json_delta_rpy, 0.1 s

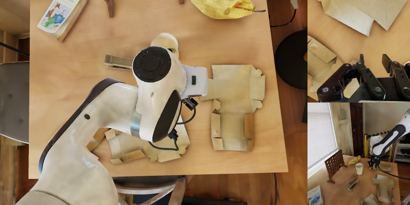R 575 -95 86, -1 -1 -100, 70 72 -2, 42. Camera 459 -200 848, 12 24 -96, 2 -97 -24

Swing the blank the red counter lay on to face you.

{"arm": {"position": {"x": -7.4, "y": 7.0, "z": -4.4}, "rotation": {"roll": -0.1, "pitch": 0.0, "yaw": -3.8}, "grip": 0.50}}
